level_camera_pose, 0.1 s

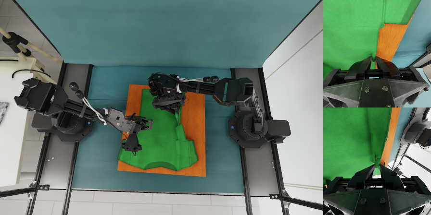R 68 804 260, 48 79 -39, 83 -54 -8, 11. L -112 869 234, 1 94 35, -99 -2 11, 11. Camera 959, 0 94 33, 100 0 0
R517701315548579461583446492011 L472717308501594535401498511011

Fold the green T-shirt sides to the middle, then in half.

R509703315547580462584446492000 L472717308501594535401497511000
